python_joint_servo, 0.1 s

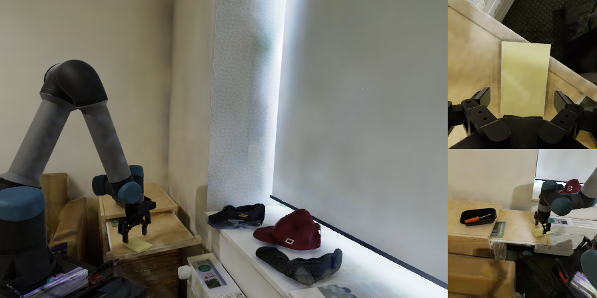R joints -197 -65 137 -162 -90 80, 424 8 1, 0 0 -100, -99 14 0, 85. Camera -387 -807 521, 89 45 -13, 45 -89 2
arm.servo_j([-3.445, -1.142, 2.388, -2.820, -1.570, 1.404])
arm.gripper.move(0.085)

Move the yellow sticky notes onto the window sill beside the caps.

arm.servo_j([-3.444, -1.087, 2.390, -2.875, -1.571, 1.405])
